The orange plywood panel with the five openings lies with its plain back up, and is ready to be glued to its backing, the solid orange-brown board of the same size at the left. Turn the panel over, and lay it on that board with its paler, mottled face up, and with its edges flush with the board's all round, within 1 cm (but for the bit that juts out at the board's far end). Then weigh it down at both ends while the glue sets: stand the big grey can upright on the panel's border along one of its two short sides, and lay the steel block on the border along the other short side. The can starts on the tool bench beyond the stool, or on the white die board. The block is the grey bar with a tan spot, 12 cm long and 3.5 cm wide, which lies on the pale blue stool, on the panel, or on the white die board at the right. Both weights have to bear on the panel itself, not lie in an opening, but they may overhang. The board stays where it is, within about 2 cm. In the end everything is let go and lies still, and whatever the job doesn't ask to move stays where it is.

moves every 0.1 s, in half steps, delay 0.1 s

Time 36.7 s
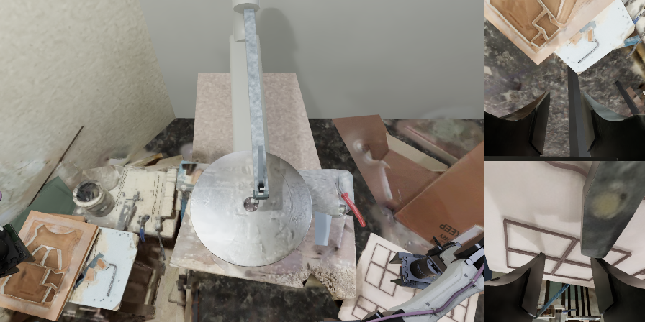C563 R635795290498600500484499401051 L357717286484597521579501561040

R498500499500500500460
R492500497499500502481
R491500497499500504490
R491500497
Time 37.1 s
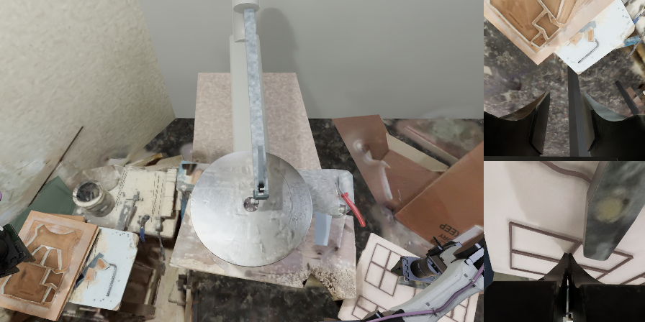C563 R636795291500600501484501401000 L357717286484597521579501561040

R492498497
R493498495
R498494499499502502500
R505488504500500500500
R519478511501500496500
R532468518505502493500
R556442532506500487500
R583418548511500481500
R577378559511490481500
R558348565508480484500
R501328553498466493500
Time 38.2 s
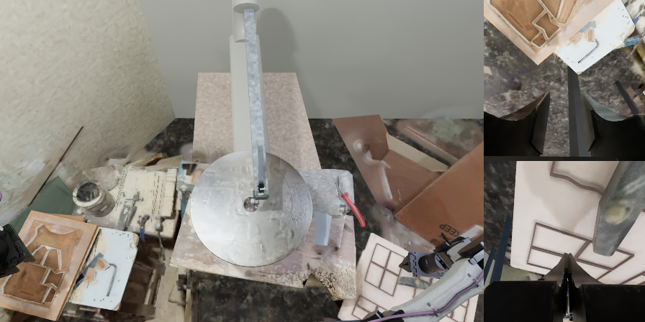C563 R643787295506600504485505401000 L357717286484597521579501561040

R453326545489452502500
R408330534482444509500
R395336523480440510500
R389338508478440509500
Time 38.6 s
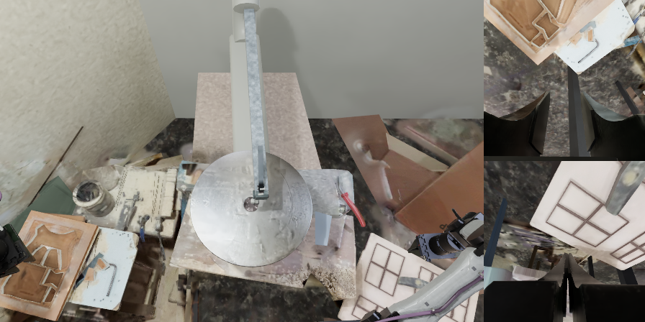C563 R637762303505600504507504400000 L357717286484597521579501561040

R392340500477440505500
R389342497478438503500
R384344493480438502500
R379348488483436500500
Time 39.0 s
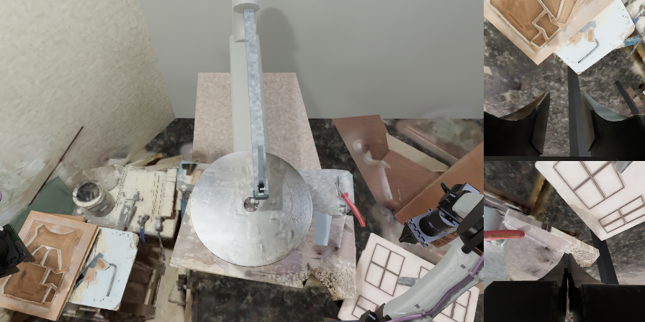C563 R620739307502600498538498407000 L357717286484597521579501561040

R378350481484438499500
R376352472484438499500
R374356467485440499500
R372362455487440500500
